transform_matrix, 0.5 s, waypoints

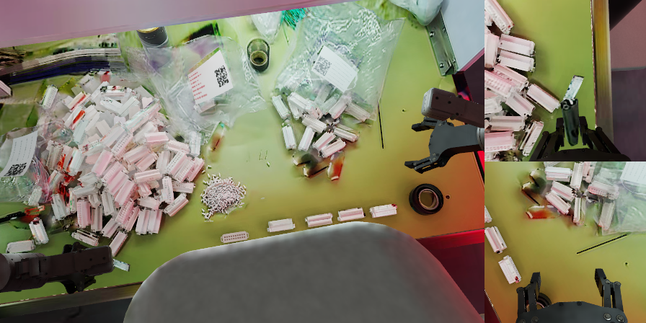R 304 -338 119, 21 46 -86, 91 -42 0, 72. L 172 316 56, 1 -36 -93, -100 -2 0, 20. Camera 117 33 889, 26 -4 -97, -15 -99 0
right matrix: 0.366 0.906 0.212 0.304 0.781 -0.423 0.459 -0.338 0.506 -0.002 -0.863 0.119; gripper: 0.072
left matrix: 0.022 -1.000 0.008 0.172 -0.931 -0.024 -0.363 0.316 0.364 0.000 -0.932 0.056; gripper: 0.020

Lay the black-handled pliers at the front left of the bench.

right matrix: 0.367 0.906 0.212 0.305 0.781 -0.424 0.458 -0.338 0.505 -0.002 -0.863 0.119
left matrix: 0.007 -1.000 0.002 0.178 -0.929 -0.008 -0.370 0.215 0.370 0.001 -0.929 0.045; gripper: 0.000
